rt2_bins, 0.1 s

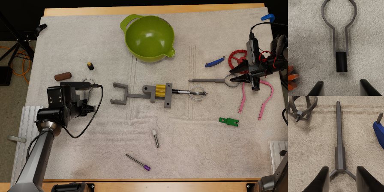R 403 -240 50, 3 79 -61, 100 -4 0, 26. L 294 304 66, 46 -1 -89, -3 -100 0, 33. Camera -33 17 968, 37 6 -93, 0 -100 -7

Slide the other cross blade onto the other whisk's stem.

0 128 132 122 129 129 128 174 132 128 122 128 128 128 170
